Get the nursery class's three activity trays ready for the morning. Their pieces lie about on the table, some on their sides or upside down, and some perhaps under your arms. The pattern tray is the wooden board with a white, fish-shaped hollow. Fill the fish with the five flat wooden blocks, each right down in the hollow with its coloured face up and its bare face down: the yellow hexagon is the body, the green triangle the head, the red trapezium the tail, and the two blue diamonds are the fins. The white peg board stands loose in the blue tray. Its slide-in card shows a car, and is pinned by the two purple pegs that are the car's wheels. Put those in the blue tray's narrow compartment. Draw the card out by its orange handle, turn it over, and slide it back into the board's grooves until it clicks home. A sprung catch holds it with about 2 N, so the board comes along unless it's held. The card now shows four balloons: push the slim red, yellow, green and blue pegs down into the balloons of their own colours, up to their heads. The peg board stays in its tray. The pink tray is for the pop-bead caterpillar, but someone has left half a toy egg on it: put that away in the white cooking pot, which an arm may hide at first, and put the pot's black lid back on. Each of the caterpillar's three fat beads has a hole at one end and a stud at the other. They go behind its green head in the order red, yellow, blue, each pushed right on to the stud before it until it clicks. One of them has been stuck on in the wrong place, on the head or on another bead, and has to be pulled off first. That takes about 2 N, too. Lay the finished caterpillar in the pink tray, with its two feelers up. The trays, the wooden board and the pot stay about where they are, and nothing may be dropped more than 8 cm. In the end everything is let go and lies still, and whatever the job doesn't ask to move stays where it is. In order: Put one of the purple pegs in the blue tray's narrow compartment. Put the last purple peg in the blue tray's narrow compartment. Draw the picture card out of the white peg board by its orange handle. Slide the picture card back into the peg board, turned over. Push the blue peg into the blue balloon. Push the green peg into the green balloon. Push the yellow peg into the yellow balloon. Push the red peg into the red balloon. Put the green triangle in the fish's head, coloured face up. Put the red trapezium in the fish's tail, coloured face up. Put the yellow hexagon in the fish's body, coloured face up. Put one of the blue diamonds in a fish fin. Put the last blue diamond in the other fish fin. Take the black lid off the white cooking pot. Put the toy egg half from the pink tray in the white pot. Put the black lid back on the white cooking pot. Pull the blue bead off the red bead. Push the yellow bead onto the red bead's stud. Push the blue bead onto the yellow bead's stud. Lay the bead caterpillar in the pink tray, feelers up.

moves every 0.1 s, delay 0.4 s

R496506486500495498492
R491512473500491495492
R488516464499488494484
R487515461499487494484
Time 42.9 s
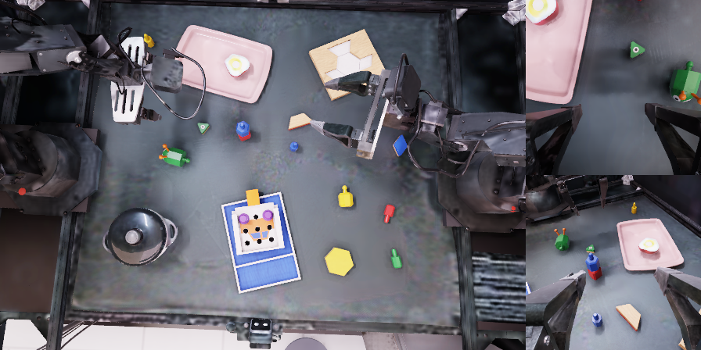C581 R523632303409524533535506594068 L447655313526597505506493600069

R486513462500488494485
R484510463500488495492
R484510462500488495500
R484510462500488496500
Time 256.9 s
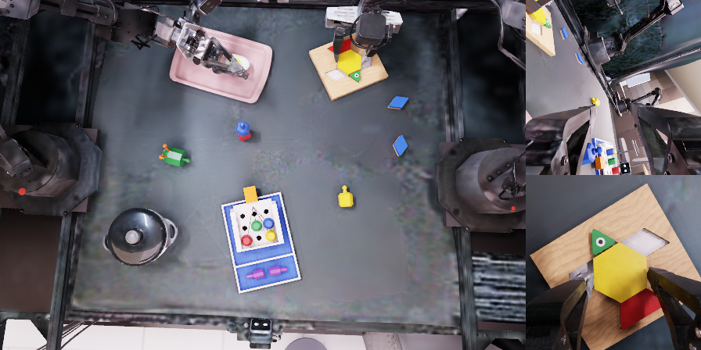C581 R549671342495587450401500510052 L491643322589500455515594530037

R500499500500500500508
R500500500500500500505
hold
hold
hold
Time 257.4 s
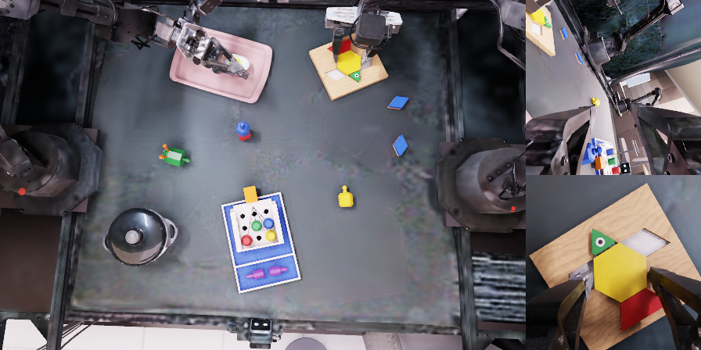C581 R549671342495587450401500510058 L491643322589500455515594530037

hold
R500485505
R501471509501502499500
R506467506503509498492
R511468499506516496492
R514475493507520496493
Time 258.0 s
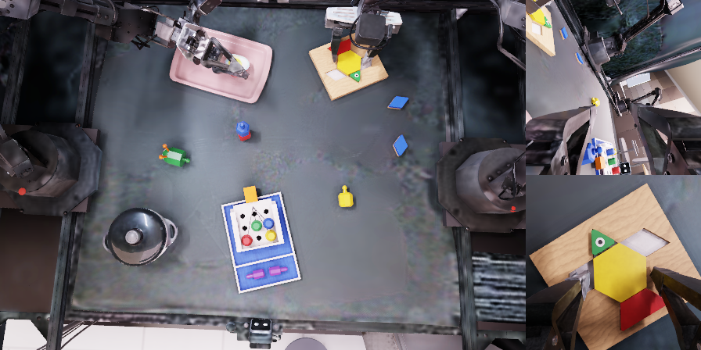C581 R549670342495587450401500510061 L491643322589500455515594530037

R516484489507520495500
R516491488506520495500
R516494489505521495500
R516497488505521495500
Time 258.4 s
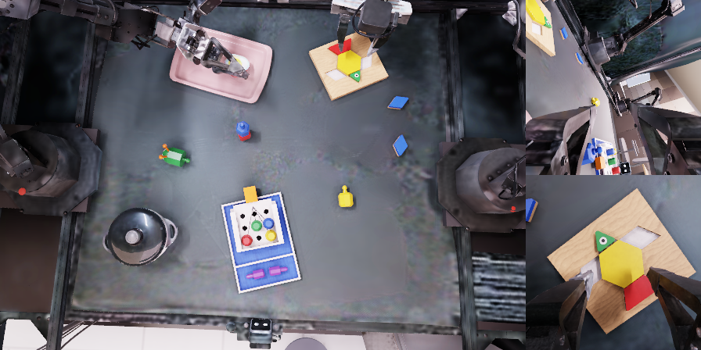C581 R550661343492588454403503522053 L491643322589500455515594530037

R517498487504521495500
R516499488504521496500
R517501488504521496500
R517501488504521497500
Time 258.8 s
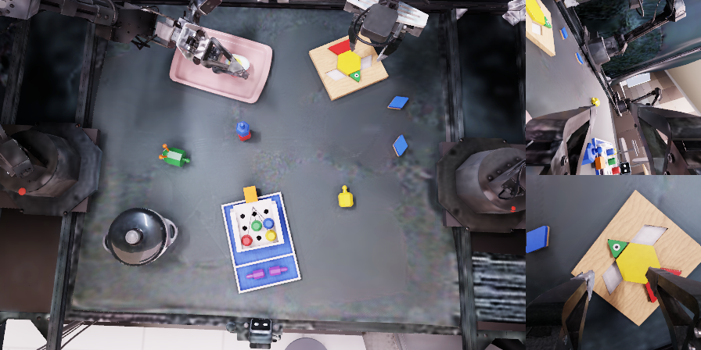C581 R555658339487592463412507546051 L491643322589500455515594530037

R516501488504521497500
R516502487504521498500
R516503487504522498500
R516503488504522499500
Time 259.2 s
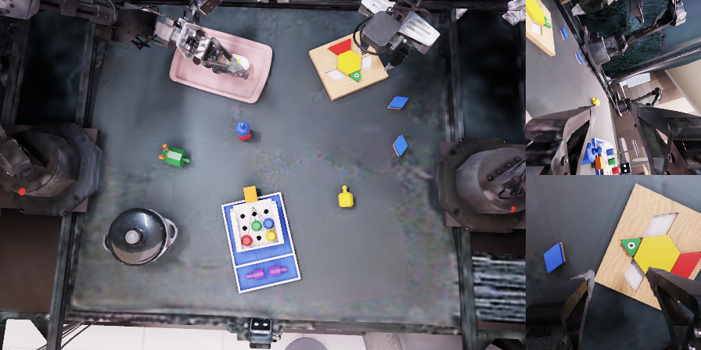C581 R559657335483594471427508568051 L491643322589500455515594530037

R516503489503522499500
R517504488503521499500
R516504487503521500500
R516505488503521501500
